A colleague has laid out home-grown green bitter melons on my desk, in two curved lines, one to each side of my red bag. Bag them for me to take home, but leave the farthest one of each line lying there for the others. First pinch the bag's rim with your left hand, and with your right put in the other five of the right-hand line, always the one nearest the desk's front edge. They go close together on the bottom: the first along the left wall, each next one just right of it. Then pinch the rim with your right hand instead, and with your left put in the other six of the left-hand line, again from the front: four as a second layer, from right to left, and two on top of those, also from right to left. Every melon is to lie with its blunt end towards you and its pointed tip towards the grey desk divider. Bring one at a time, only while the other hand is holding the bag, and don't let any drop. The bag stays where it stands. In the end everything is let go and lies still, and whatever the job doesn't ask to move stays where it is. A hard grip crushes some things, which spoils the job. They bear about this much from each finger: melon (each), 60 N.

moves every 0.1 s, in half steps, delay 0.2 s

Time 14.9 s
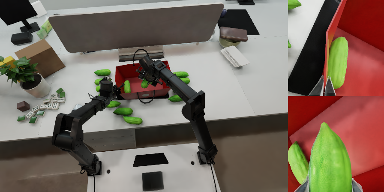C559 R500697396481590539589532467046 L456704386518564574581447526002

R421580522506444519490
R438560518506460517490
R446542514506472515490
R458518516507484513490
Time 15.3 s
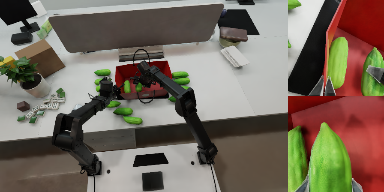C559 R487717400463589528592539499046 L456704386518564574581447526002

R462508514507490511490
R473500507505494509490
R480498502503494506490
R484498498501494506490
